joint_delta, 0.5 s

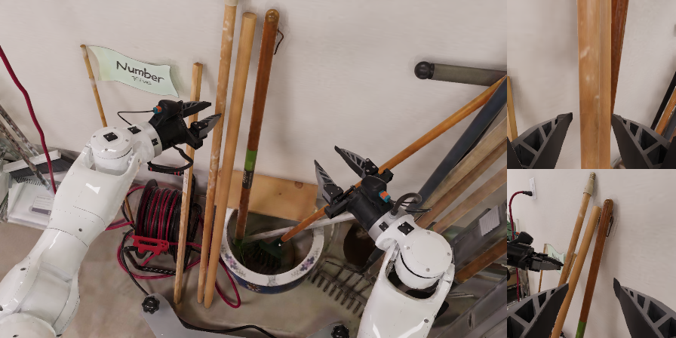R joints -79 -87 108 -100 -8 23 63, 542 -148 959, 74 66 -10, 67 -75 0, 51. L joints 46 -64 -53 -50 -41 11 -33, 678 123 866, 71 -65 -29, -64 -76 14, 46. Camera 100 -62 1784, 44 7 -90, 15 -99 0

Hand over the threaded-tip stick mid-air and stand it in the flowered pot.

R500500500500500500500499 L378388535770525413407499
